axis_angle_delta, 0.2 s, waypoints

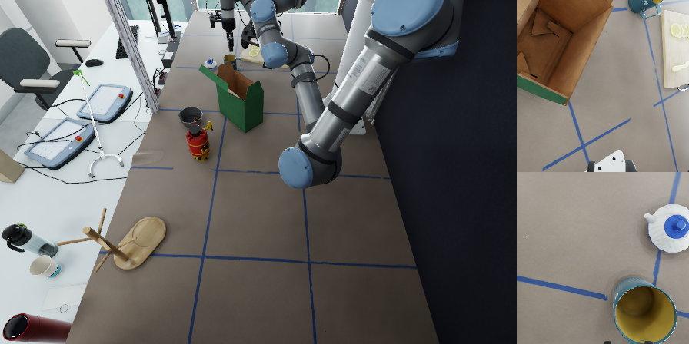R 592 -347 174, 0 1 -100, 20 -98 -1, 32. L 360 95 369, -15 -48 -87, -28 -82 50, 30. Camera 397 1103 1008, 1 -57 -82, -100 -3 1

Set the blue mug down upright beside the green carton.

right position: -0.8 1.0 -3.4; rotation: -0.15 0.02 -0.99 2.6; gripper: 3.5
left position: 0.0 0.0 0.0; rotation: 0.84 0.47 0.27 0.2; gripper: 3.0
